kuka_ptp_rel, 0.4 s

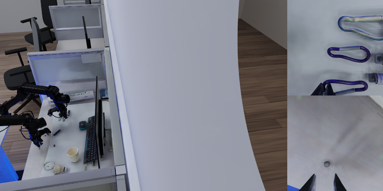R joints 36 119 90 -60 1 1, 321 -72 36, -1 -2 -100, 57 -82 1, 21. L joints -18 142 145 -78 -1 157, 504 128 95, 18 -7 -98, -6 100 -8, 6. Camera 874 -1278 1305, 13 79 -60, 99 -16 0

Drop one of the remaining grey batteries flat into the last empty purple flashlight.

R: PTP_REL {A1 -0.02, A2 0.27, A3 0.25, A4 -0.21, A5 -0.07, A6 -0.10}
R: GRIP(22.2)
L: PTP_REL {A1 0.27, A2 -0.89, A3 -5.14, A4 4.38, A5 0.40, A6 1.66}
L: GRIP(0.0)
